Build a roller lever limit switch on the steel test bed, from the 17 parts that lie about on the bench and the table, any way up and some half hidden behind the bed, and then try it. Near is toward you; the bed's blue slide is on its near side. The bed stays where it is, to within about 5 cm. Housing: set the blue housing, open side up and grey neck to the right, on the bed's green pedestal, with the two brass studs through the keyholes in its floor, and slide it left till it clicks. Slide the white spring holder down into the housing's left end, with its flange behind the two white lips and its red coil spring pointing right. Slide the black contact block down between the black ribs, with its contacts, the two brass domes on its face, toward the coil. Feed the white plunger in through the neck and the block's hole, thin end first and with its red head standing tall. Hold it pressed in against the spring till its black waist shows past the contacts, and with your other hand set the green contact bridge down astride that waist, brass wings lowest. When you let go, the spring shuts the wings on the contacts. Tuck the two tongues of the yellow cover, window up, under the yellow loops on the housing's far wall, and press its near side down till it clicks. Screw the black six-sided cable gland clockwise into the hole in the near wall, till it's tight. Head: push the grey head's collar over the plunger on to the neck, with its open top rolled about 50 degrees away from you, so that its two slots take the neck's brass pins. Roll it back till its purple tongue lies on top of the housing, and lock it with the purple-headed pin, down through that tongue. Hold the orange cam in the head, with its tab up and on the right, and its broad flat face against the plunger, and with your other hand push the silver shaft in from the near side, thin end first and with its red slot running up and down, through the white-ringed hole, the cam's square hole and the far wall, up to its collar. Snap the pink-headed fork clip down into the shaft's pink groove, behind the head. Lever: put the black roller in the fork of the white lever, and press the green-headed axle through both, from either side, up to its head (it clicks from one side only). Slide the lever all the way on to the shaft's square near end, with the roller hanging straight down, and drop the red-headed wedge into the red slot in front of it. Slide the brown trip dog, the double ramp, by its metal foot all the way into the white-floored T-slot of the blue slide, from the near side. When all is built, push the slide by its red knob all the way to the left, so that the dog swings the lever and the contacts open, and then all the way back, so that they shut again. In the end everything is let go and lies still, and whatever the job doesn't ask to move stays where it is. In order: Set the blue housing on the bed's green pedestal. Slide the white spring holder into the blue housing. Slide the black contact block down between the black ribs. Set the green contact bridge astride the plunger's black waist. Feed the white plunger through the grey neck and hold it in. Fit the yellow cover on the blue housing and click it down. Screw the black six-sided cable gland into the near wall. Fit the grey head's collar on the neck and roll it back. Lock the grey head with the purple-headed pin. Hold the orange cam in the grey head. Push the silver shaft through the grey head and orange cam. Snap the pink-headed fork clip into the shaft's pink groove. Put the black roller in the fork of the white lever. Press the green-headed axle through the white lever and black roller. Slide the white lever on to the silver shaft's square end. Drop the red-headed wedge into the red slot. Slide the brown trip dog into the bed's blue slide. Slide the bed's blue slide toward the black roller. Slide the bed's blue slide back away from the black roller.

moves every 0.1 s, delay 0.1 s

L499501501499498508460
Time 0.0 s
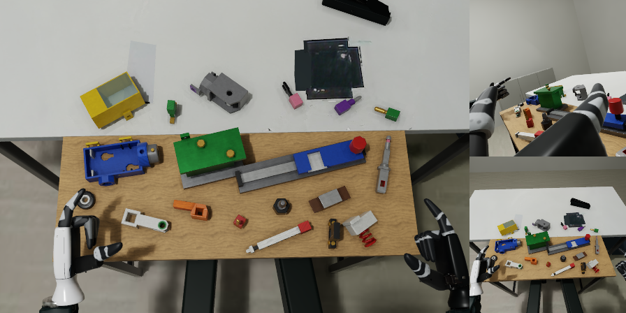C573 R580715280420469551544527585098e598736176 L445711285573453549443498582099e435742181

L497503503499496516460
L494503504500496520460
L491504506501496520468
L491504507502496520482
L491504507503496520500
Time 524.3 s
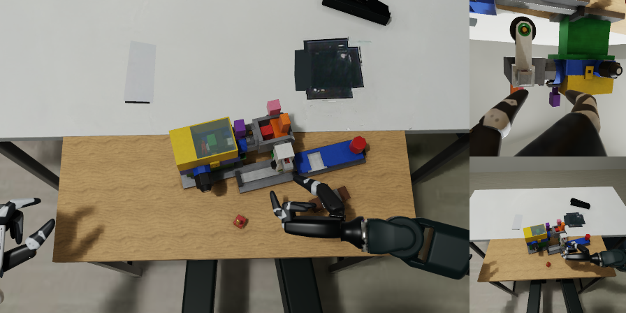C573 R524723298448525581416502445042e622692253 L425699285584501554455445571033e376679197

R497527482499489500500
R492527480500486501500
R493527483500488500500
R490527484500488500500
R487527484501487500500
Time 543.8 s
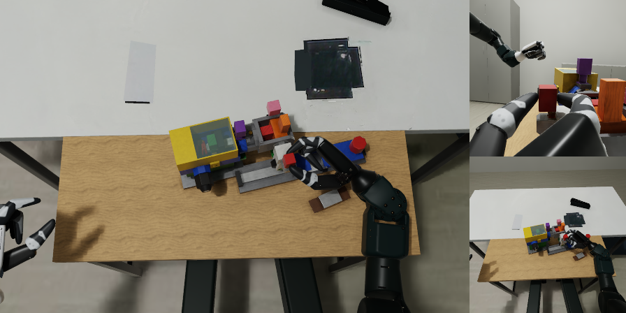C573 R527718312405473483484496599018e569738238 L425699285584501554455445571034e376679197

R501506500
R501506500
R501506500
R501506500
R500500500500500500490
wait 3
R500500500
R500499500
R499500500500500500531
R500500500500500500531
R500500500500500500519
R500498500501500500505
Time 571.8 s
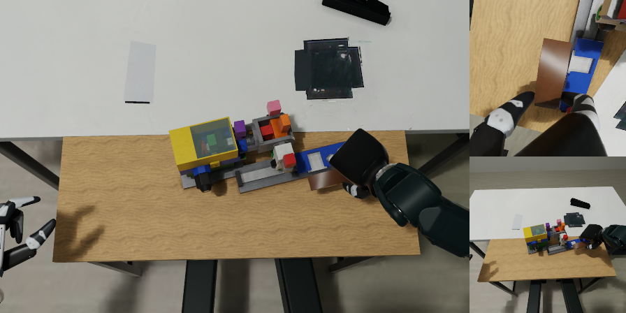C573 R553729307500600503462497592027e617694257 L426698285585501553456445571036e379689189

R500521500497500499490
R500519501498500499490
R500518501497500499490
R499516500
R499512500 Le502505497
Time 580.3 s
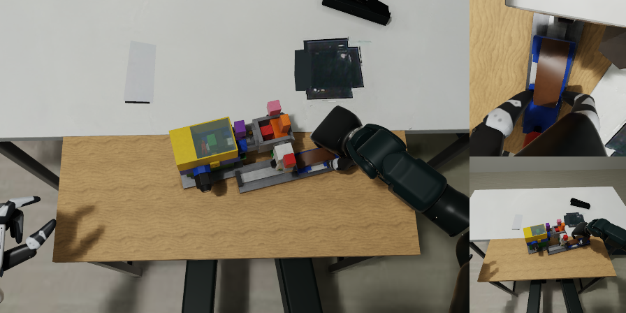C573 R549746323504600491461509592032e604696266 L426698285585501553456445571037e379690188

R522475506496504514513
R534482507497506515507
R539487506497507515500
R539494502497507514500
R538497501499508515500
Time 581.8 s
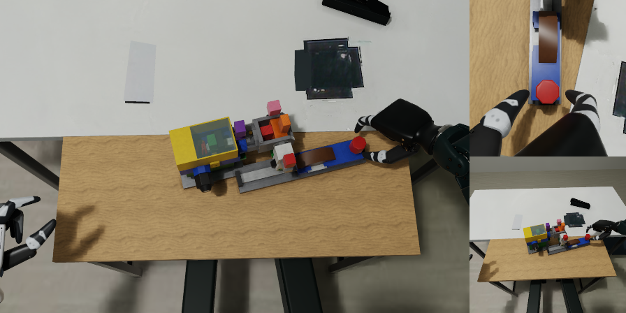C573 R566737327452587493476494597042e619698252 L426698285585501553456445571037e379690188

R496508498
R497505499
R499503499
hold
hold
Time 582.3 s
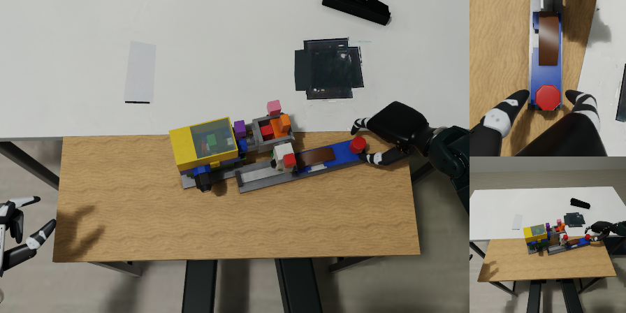C573 R565738326452587493475494597042e619700252 L426698285585501553456445571037e379690188

hold
R500501500500501500460
R500501500500501501460
R500501500500500501479
R500501499500500500479
R499500500500500500479
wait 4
R497500499
R494500498
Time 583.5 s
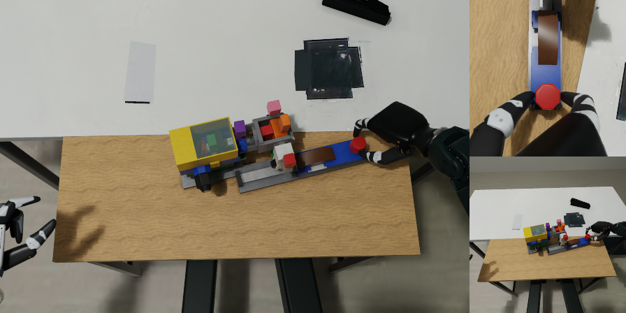C573 R565739326452587493476494597027e619700252 L426698285585501553456445571037e379690188

R493501498500497501490
R491502499499494502490
R489502499499497501490
R487500497500502500490
R500500500500500500490
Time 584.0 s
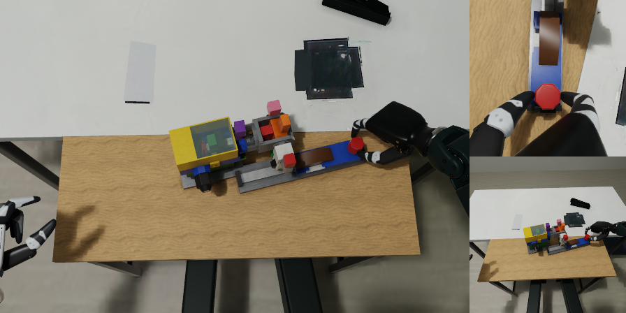C573 R563739326451587492474494596028e618700252 L426698285585501553456445571037e379690188

R500500500500500500490
hold
hold
hold
R502500501
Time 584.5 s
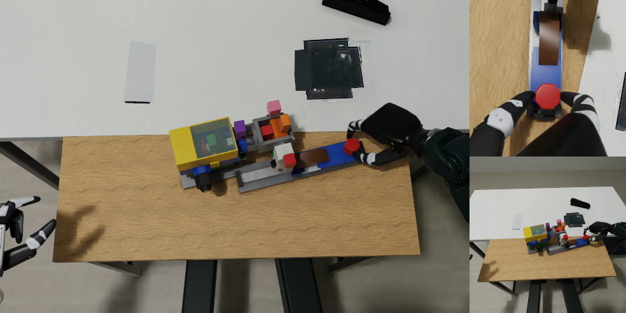C573 R562739325451587493474493596028e618701252 L426698285585501553456445571037e379690188

R498500500
R495500500
R494500499501500500490
R492500498
R490500498
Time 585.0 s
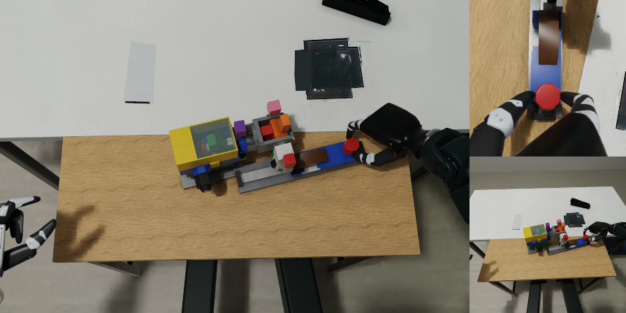C573 R561739325452587493475494597028e618701252 L426698285585501553456445571037e379690188

R489500498498499501490
R488500498496499500490
R488499496498502499490
R489499493502504500490
R489498494505501502490
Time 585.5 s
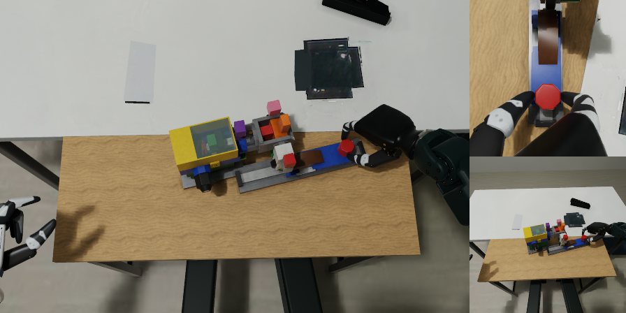C573 R559739325453588492477496597028e617701253 L426698285585501553456445571037e379690188

R489500495501497501490
R489499498495497499490
R486498499495500499490
R484499497499503501490
R485498497505503502490
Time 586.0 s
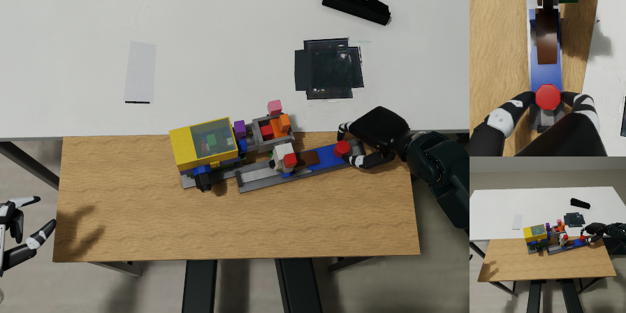C573 R556739324454589493481497598028e616702253 L426698285585501553456445571037e379690188

R487498497504500502490
R488498498499498500490
R487497498495499499490
R486497496498501499490
R485497496503501501490
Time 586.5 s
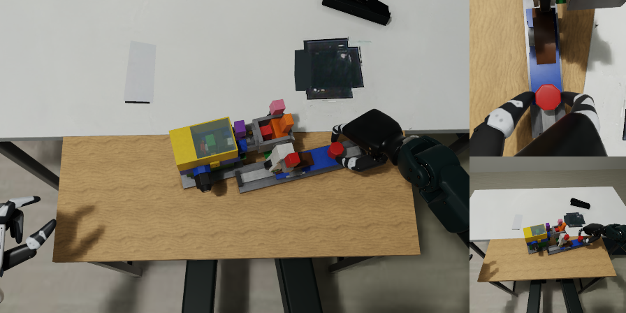C573 R553739323455589495484498599028e615703253 L426698285585501553456445571037e379690188

R486497496504499502490
R486497498500497501490
R485496499496498500490
R485496498496501499490
R484495496501503501490
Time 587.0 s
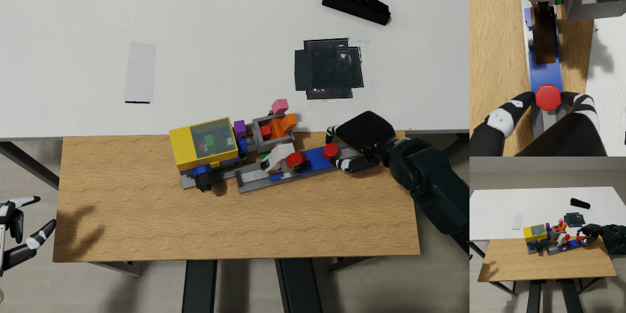C573 R550739323457590495486499599028e614704254 L426698285585501553456445571037e379690188

R485495496507502502490
R487497496504497502490
R486497497498495501490
R485497498495499500490e486505508
R484495497499503501490e486512503
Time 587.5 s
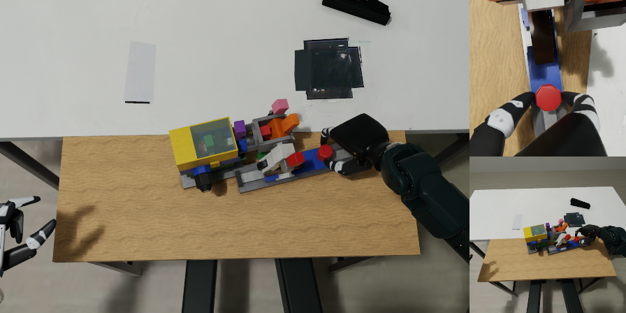C573 R548739322458591497489498599028e612705254 L426698285585501553456445571037e379690188

R482497494504503503490
R483496494504498503490
R486498498499495501490
R485498501496497500490e483505508
R483496500498501501490e480512505
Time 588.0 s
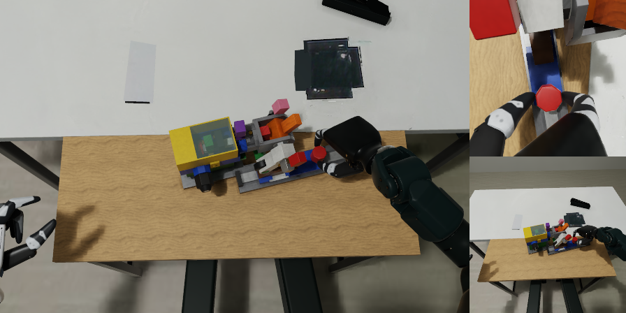C573 R544739321459591498492498600028e609708255 L426698285585501553456445571037e379690188

R481497494503503503490
R484496491505501503490
R488496493502497501490
R487497497496494500490e484507504
R500500500500500500490
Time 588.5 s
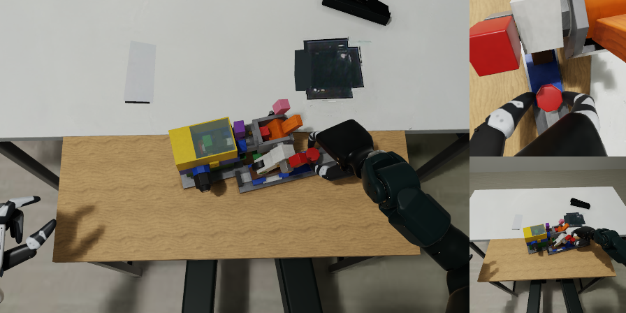C573 R541739320459591501496497600029e605712254 L426698285585501553456445571037e379690188

R500500500500500500490
hold
R499497501
R500499500
R497499499
R494499499
R494499499
R492498498501496501490e489509498
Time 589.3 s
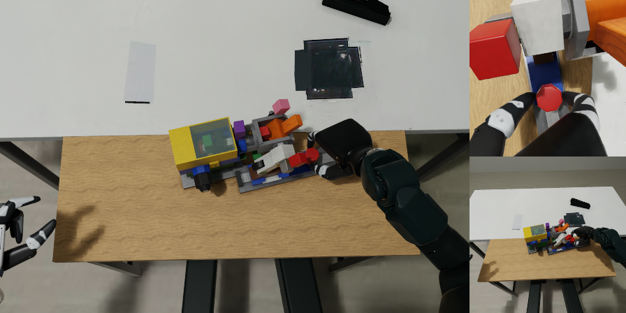C573 R541739320461592500495498600029e602715254 L426698285585501553456445571037e379690188

R490497496502494501490e489511497
R489500495501496501490
R488499495499497501490
R487498495496497501490
R489498497497497500490
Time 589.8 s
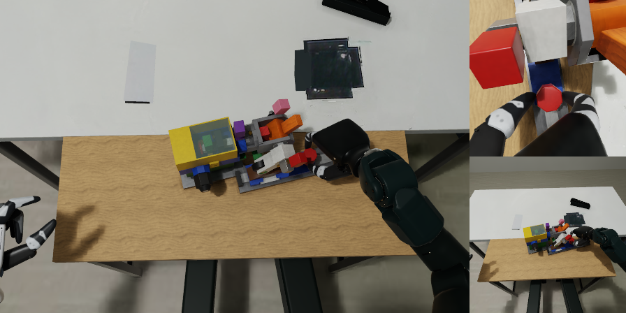C573 R540739320461592499493498600029e599717253 L426698285585501553456445571037e379690188

R489497497502497501490
R489497496505497502490e492511493
R489498496503497501490e490510496
R487499495497496501490
R488498495494496500490
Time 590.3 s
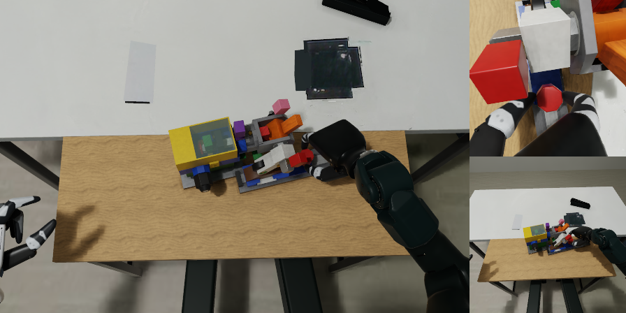C573 R538739319461592500492497600029e597719253 L426698285585501553456445571037e379690188

R489497496497496500490
R489497496503497501490
R489497496505497502490
R488497495501496502490
R488497496496496501490
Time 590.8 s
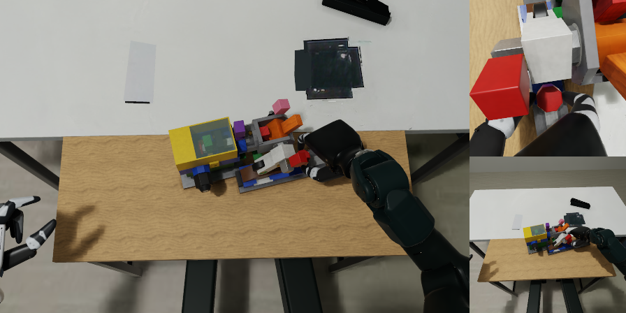C573 R536739319462592499491498600029e596719254 L426698285585501553456445571037e379690188

R487498495495496500490
R486496494500495501490
R485496491505494503490
R485497490504494503490
R500500500500500500490
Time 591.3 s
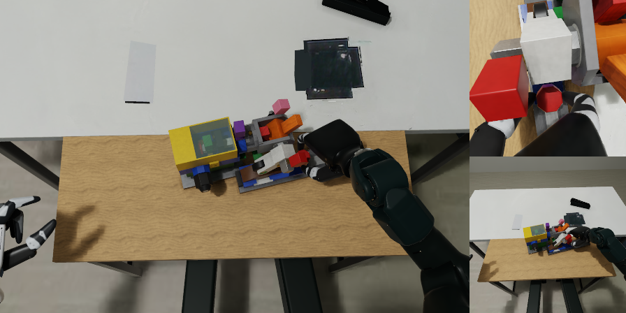C573 R536739319463593498490498600029e596719255 L426698285585501553456445571037e379690188

R500500500500500500490
R498499499
R498500499
R497499499
R500498500
R504499501
R505499501
R507499501499502499490
R509499502498505498490
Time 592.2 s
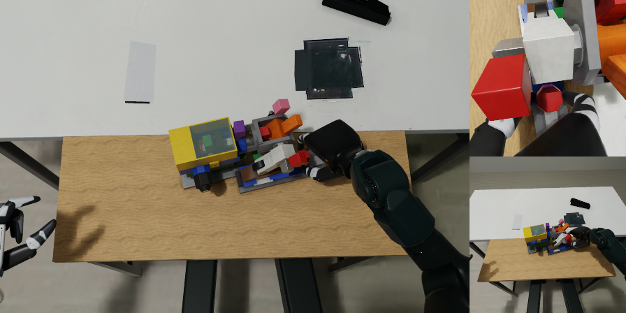C573 R536739319462593499490497599029e596719254 L426698285585501553456445571037e379690188

R509501504498504499490
R500500500500500500490
R500500500
hold
R502500501
R505499502
R508499503
R508499503499502500490
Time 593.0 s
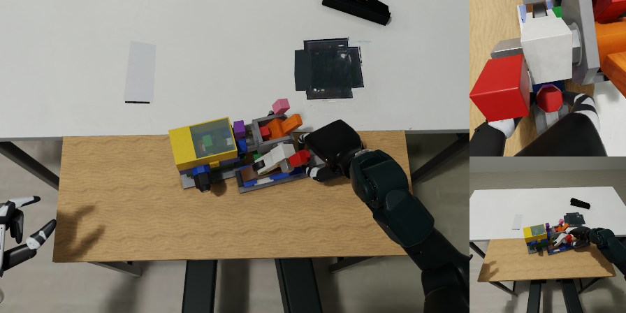C573 R536739319463593499492498600029e596719254 L426698285585501553456445571037e379690188

R511499504498504499490
R513499504499504499490
R514500504500501499490
R515501506501497499490
R516501507502497500490
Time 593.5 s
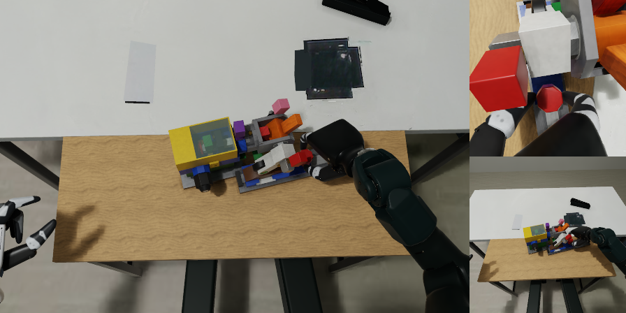C573 R538739319463593498492499600029e597718254 L426698285585501553456445571037e379690188

R515500505502502499490
R515498502501508498490
R516497503498506497490
R515498505496499499490
R514501508497495499490
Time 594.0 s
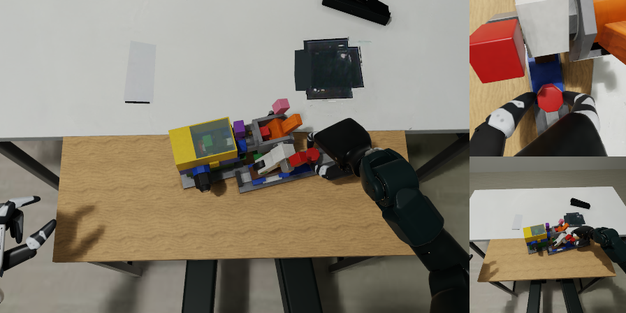C573 R542739320463593498492498600029e599718253 L426698285585501553456445571037e379690188

R514502508502498499490
R513499504505504499490
R500500500500500500490
R500500500500500500490
hold
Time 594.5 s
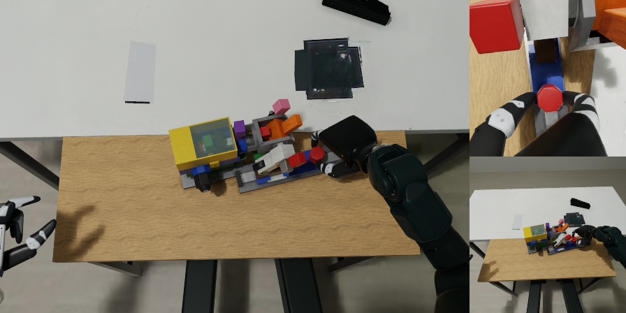C573 R543739320463593497488498599029e601717253 L426698285585501553456445571038e379690188

R502501500
R502500501
R505500502
R508500502
R507500502
R510500503501503499490
R511499503502506499490
R512500504501505499490
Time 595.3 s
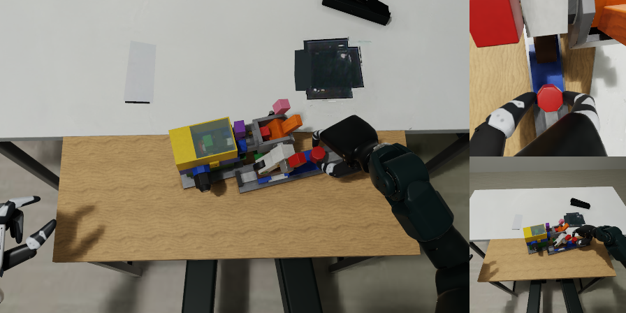C573 R544739321463593497488499599029e601716253 L426698285585501553456445571038e379690188

R513501506498500499490
R513500507499497499490
R513501505502500498490
R500500500500500500490
R500500500
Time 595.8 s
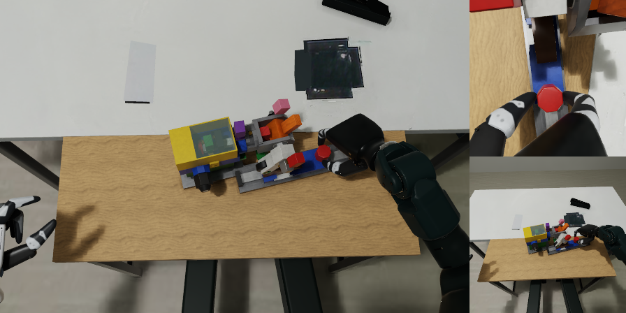C573 R547739321463593497488498599029e603716253 L426698285585501553456445571038e379690188

hold
R502500500
R500501500500500500525
R499502499499500500525
R499502499499500500518
R500501500500500500505
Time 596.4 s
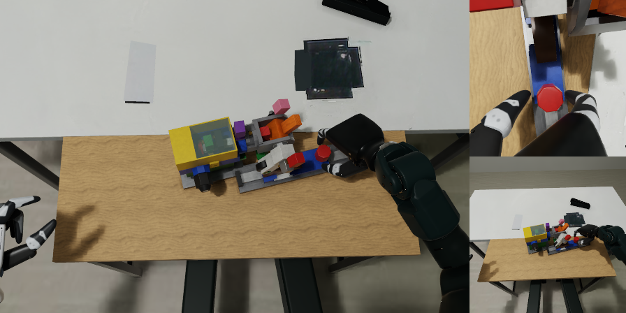C573 R547739321463593497488498599040e603716253 L426698285585501553456445571038e379690188

hold
hold
R504489500
R509478500
R516470496505501506500
R521466494510503512500
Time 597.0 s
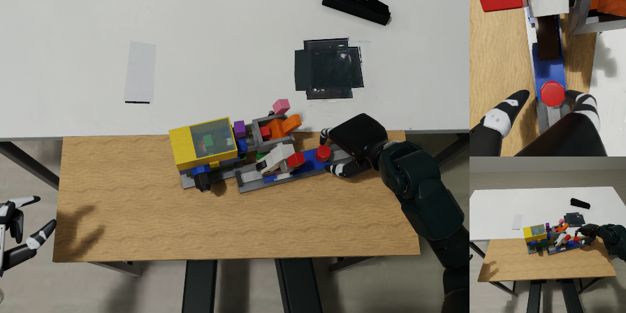C573 R548735321461592498488497599041e604715252 L426698285585501553456445571038e379690188

R526474485511504513500
R529485476510504513500
R529488472509504513500
R530490470509504513500e524513448
R529491469509504513500
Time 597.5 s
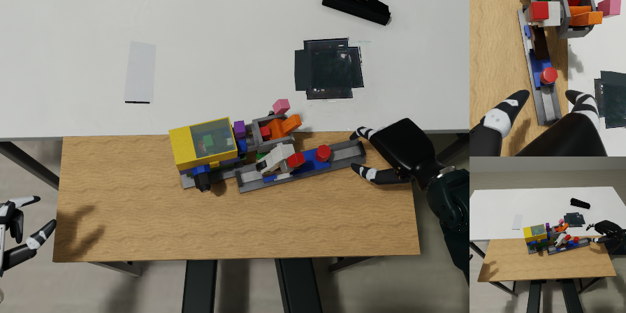C573 R559717315440577521498473596041e614719237 L426698285585501553456445571038e379690188

R530492468509504513500
R529493468509504513500
R526495468508503513500
R525495469508503514500
R524494470508504514500
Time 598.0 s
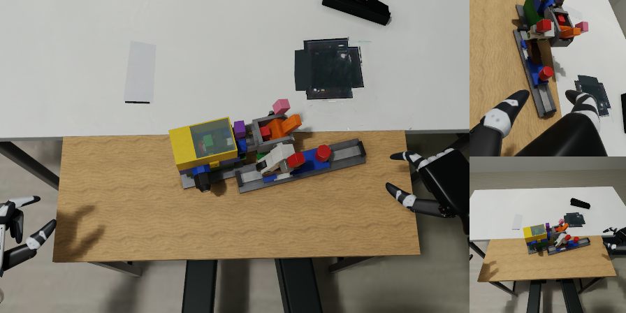C573 R571708304427557538511455589041e619724216 L426698285585501553456445571038e379690188

R514501479503503509500
R512500480504502509500
R514493480507501511500
R514494484506502510500
R511500486504502509500
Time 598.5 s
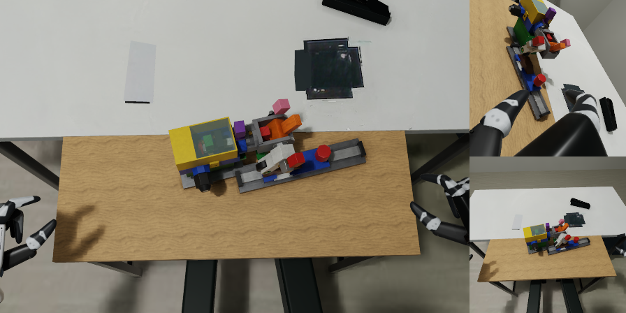C573 R580702293420535549525445580041e616729200 L426698285585501553456445571038e379690188

R510497487505502509500
R510496488505502508500
R507498490504502507500
R505499493503501505500e500499489
R504498494503501505500e500499490
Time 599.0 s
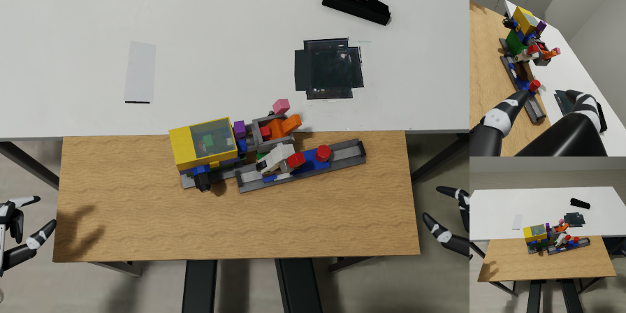C573 R584700288418522553533442574041e612731193 L426698285585501553456445571038e379690188

R505499494503501505500
R505497494504501506500
R505497494505501507500
R505497494505501507500
R503499496503501505500
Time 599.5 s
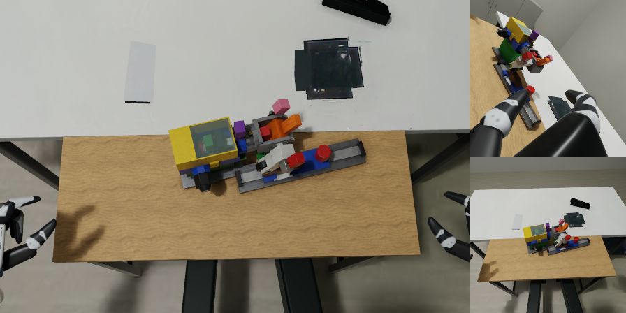C573 R586698285418510556540439569042e610733190 L426698285585501553456445571038e379690188

R502500498501501503500
Re502498497
Re504497497
hold
hold
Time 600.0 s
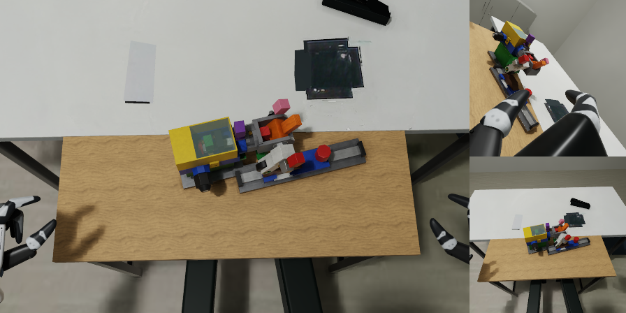C573 R587698285418506557543440567042e609733189 L426698285585501553456445571038e379690188

hold
hold
R495504505495497494500
R490507511491494489500
R485510517489493485500
